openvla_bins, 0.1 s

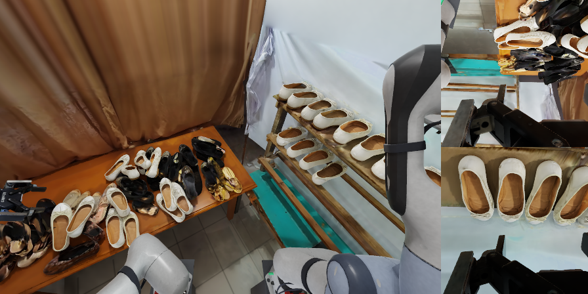R 526 -68 474, 43 36 83, -53 -64 55, 88. L -639 191 655, 59 23 77, -51 -64 58, 88. Camera 1092, 3 -68 -73

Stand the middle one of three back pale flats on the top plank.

128 128 128 128 128 128 255 128 128 128 128 128 128 255
